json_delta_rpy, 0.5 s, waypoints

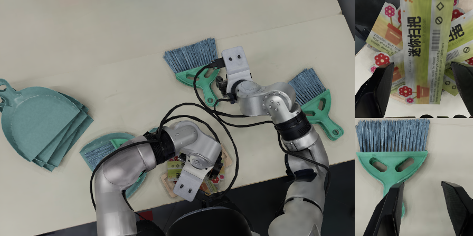R 396 -161 81, 64 5 -77, 7 -100 0, 41. L 197 -40 40, -7 6 -100, 67 74 0, 62. Camera 88 38 937, 26 -6 -96, -23 -97 0

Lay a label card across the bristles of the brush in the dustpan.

{"right": {"position": {"x": 0.0, "y": 0.0, "z": -0.1}, "grip": 0.51}, "left": {"position": {"x": 0.1, "y": 2.1, "z": -11.0}, "rotation": {"roll": 0.6, "pitch": -0.3, "yaw": -0.2}, "grip": 0.73}}
